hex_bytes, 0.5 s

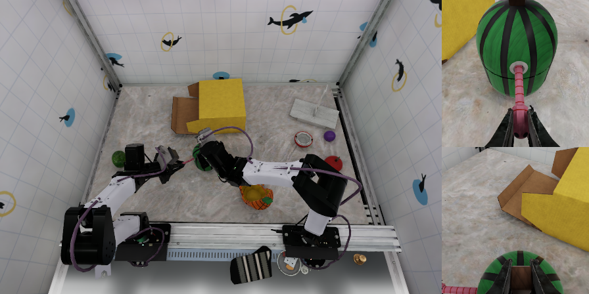R -93 788 464, -47 44 76, 85 0 52, 15. L -183 843 411, 77 49 41, 48 -2 -88, 12. Camera 946, -3 87 50, 100 3 0

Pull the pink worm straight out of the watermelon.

8067EA80881A80280BFFF7E57A276986E81B7F2FFF
